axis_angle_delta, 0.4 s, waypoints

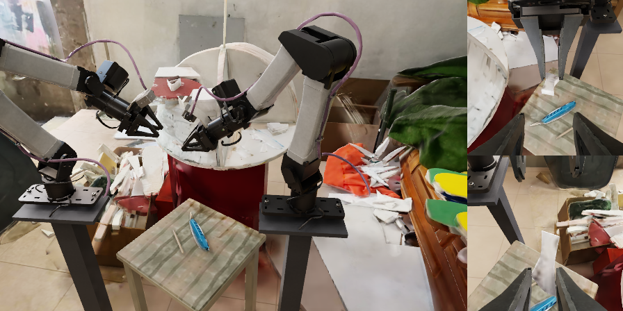R 159 6 694, -1 85 -53, 100 -1 -3, 19. L 164 91 738, 1 -84 -55, -100 -1 -2, 39. Camera -647 -187 1158, 85 6 -52, 7 -100 0

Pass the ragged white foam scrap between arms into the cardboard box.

right position: 0.2 0.9 1.3; rotation: 0.91 -0.39 -0.17 2.4; gripper: 0.0
left position: -0.5 -0.3 -0.3; rotation: -0.26 0.96 -0.12 1.1; gripper: 4.1
